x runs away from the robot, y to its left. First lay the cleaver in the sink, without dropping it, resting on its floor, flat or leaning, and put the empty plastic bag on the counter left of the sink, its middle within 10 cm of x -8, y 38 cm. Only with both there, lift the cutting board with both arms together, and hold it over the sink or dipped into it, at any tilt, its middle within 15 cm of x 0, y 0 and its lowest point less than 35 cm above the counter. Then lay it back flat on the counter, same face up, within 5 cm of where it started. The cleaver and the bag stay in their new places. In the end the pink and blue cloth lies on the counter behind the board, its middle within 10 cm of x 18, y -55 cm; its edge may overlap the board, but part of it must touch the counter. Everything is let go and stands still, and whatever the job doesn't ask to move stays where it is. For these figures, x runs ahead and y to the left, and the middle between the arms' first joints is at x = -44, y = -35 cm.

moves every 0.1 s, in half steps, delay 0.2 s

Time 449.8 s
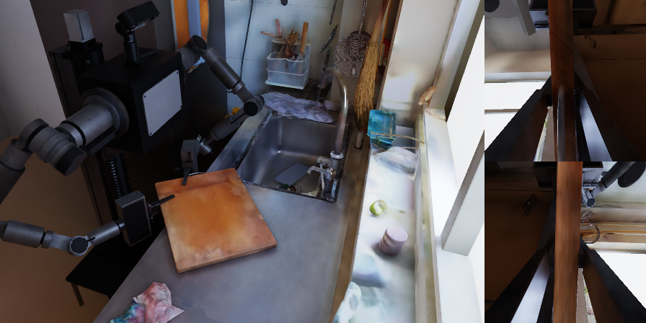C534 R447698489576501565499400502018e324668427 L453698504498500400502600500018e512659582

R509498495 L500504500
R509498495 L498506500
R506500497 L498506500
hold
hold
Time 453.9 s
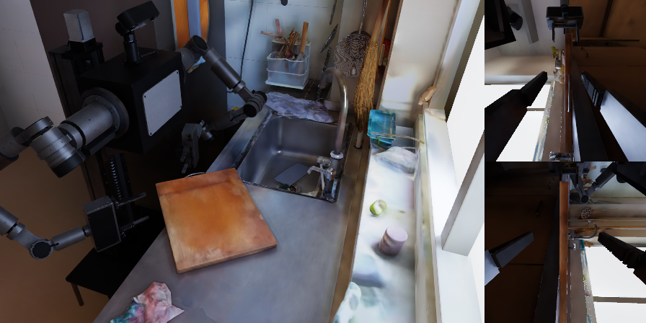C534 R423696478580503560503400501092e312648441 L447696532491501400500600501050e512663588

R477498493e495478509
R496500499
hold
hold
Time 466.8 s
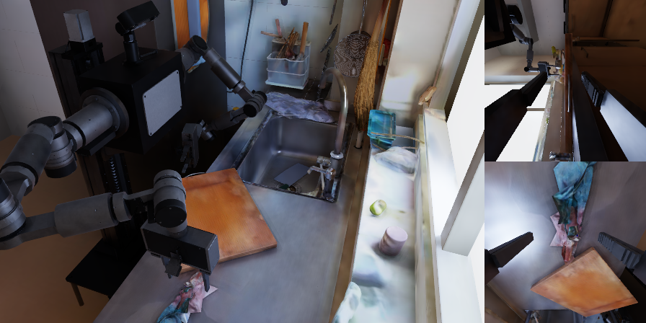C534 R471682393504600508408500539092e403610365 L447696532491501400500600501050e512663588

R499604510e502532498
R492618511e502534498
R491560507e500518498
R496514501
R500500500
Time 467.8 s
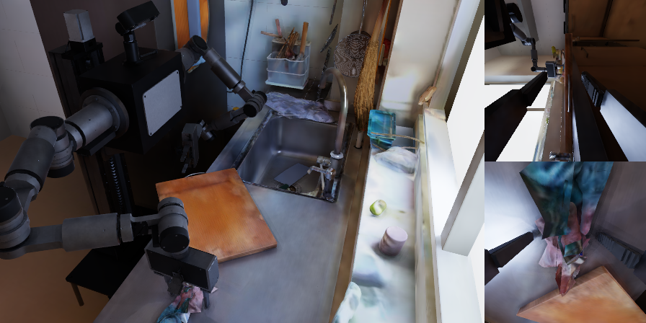C534 R470700395503600508408500539087e403614364 L447696532491501400500600501050e512663588

R500500500500500500460
R500500500500500500460
R500500500500500500460
R500500500500500500460
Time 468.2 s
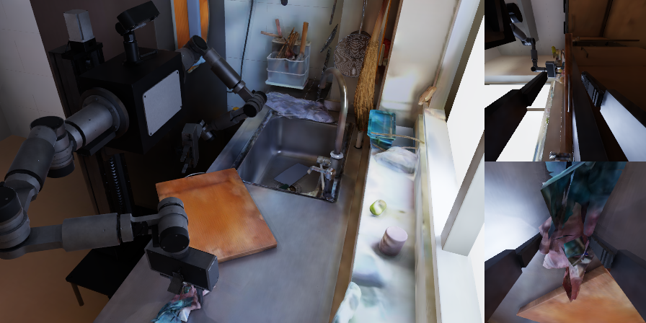C534 R470700395503600508408500539058e403614364 L447696532491501400500600501050e512663588

hold
hold
hold
hold
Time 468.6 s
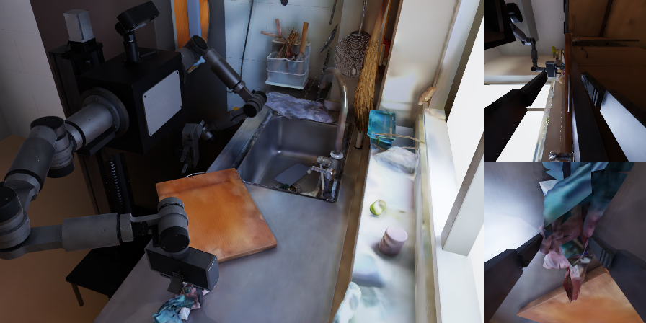C534 R470700395503600508408500539056e403614364 L447696532491501400500600501050e512663588

R538476509497498496490e529496506
R614424534494492487490e589482525
R661380563491488479490e626466544
R627394564493490483490e604468545
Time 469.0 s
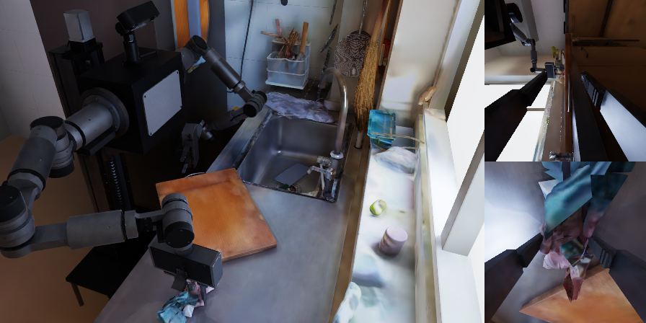C534 R476696396506600506407503538056e407613366 L447696532491501400500600501050e512663588

R554452535497496492490e546484524
R509490507
hold
hold
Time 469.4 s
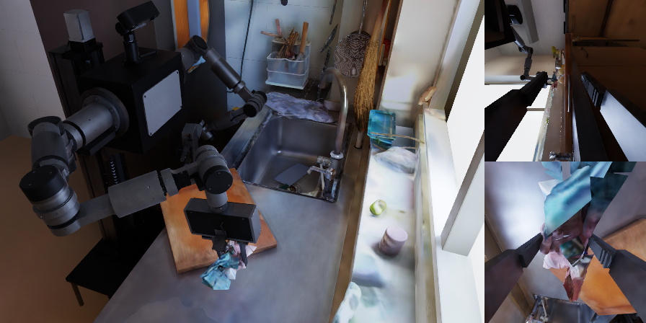C534 R497679406516599503407514533056e424609372 L447696532491501400500600501050e512663588

hold
R517504504e513502506
R557514514497498494490e539508520
R603526529494494487490e568518538
R634538547494492485490e590526560
R647546561491492483490e598532576
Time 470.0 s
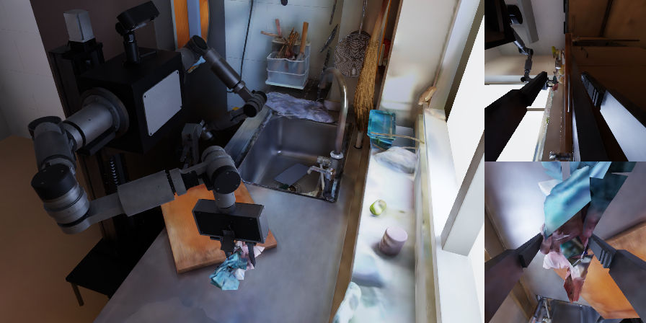C534 R505681407519598501407517532056e429610376 L447696532491501400500600501050e512663588

R638550573491490483490e593536585
R616550576492490485490e579536583
R587542566492492489490e559530572
R551526543495494495490e535518547
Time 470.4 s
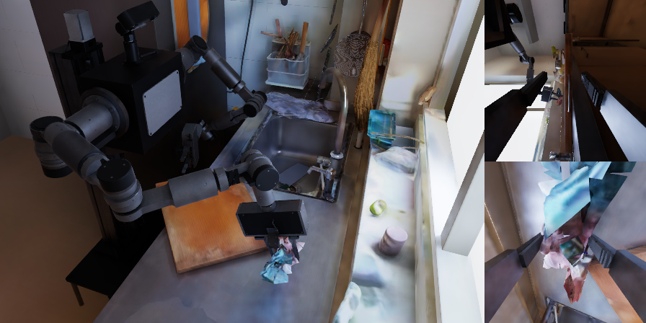C534 R534691419531595497408531525056e447616390 L447696532491501400500600501050e512663588

R519510517e513508518
R503502504
hold
hold
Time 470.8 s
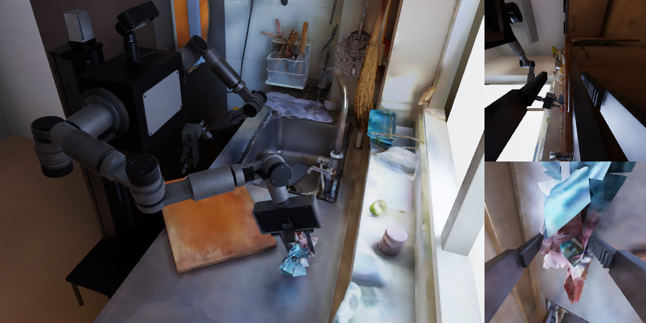C534 R544695427534594495409535521056e455620399 L447696532491501400500600501050e512663588

hold
R500500500500500500525
R500500500500500500525
R500500500500500500520
R500500500500500500507
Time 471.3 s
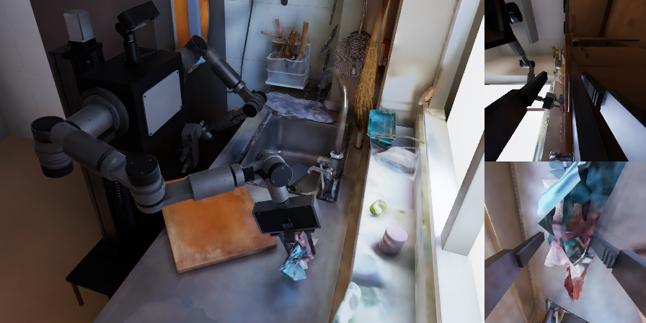C534 R544695427534594495409535521067e455620399 L447696532491501400500600501050e512663588

hold
hold
hold
hold
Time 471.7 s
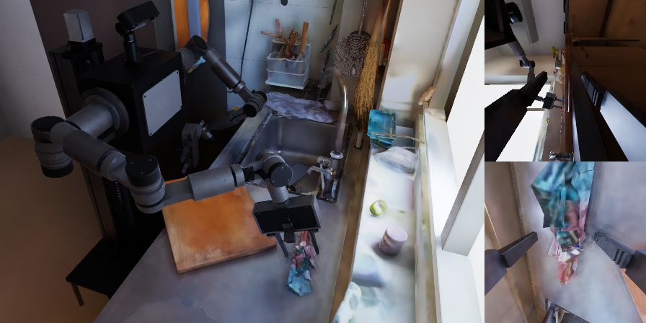C534 R544695427534594495409535521080e455620399 L447696532491501400500600501050e512663588

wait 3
R486458502502500502500e492478489
R452380505505500503500e478434473
R444366502503500504500e473426470
R469432498e486462486
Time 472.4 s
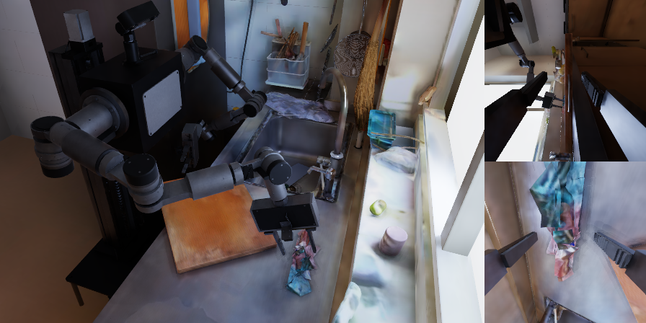C534 R540689428532595496408532521080e454617398 L447696532491501400500600501050e512663588

R494484499
hold
hold
hold
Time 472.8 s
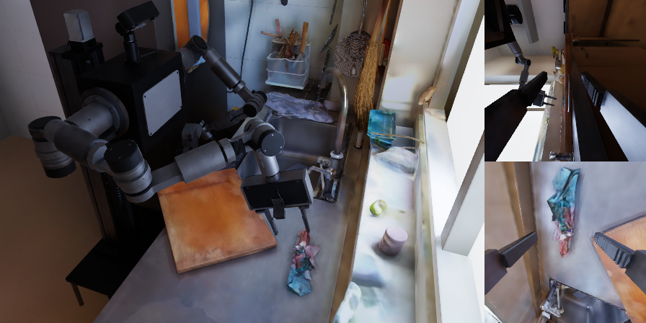C534 R535675428532595497408532522080e451609395 L447696532491501400500600501050e512663588

hold
hold
hold
hold
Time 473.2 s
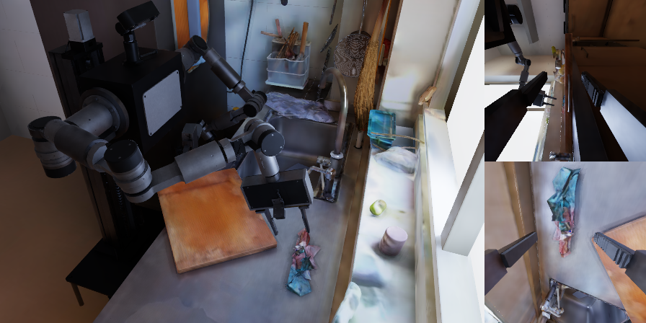C534 R535675428532595497408532522080e451609395 L447696532491501400500600501050e512663588

hold
hold
hold
hold
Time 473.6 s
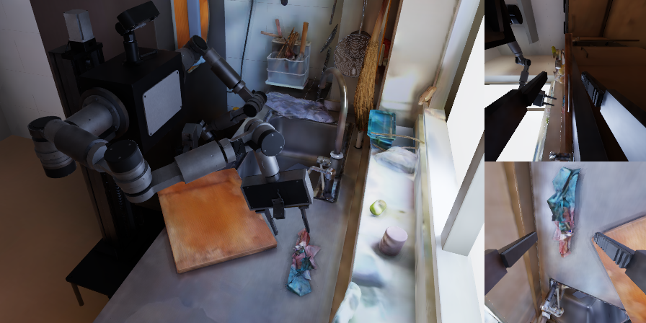C534 R535675428532595497408532522080e451609395 L447696532491501400500600501050e512663588

hold
hold
hold
hold
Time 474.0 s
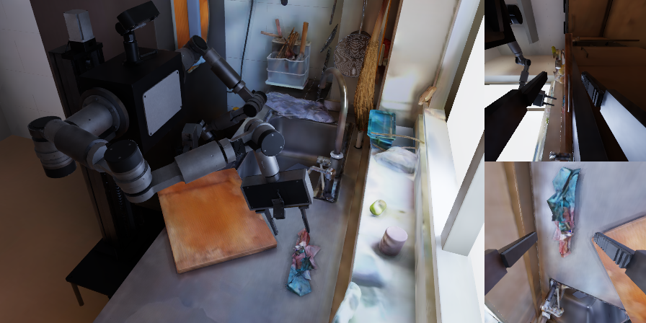C534 R535675428532595497408532522080e451609395 L447696532491501400500600501050e512663588

done
